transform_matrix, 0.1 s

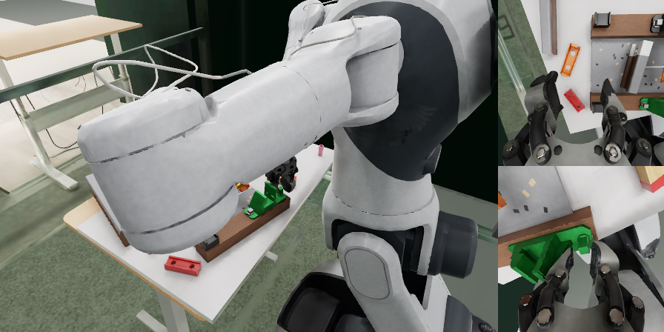R 203 6 76, -1 1 -100, -54 -84 0, 23. L 391 286 216, 49 -13 -86, -25 -97 0, 55. Camera -114 660 698, 44 -67 -60, -83 -55 0
right matrix: 0.844 -0.537 -0.010 0.203 -0.537 -0.844 0.009 0.006 -0.013 -0.002 -1.000 0.076; gripper: 0.023
left matrix: 0.836 -0.254 0.487 0.391 -0.221 -0.967 -0.125 0.286 0.503 -0.003 -0.864 0.216; gripper: 0.055

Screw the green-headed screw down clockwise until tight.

right matrix: 0.921 -0.389 -0.006 0.205 -0.389 -0.921 0.000 0.003 -0.006 0.002 -1.000 0.074; gripper: 0.024
left matrix: 0.836 -0.253 0.487 0.391 -0.220 -0.968 -0.124 0.286 0.503 -0.004 -0.865 0.216
